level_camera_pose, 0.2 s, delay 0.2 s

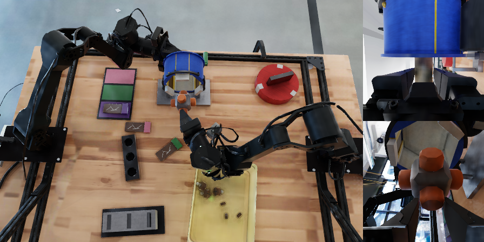R -4 742 312, -42 7 90, 16 99 0, 25. L -9 738 519, 94 -5 -35, 6 100 0, 30. Camera 863, -1 93 37, 100 1 0
R499685328458507590516599500025 L498684380594495465506600500030

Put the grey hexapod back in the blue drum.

R499685331459506591515599500000 L498684380594495465506600500000
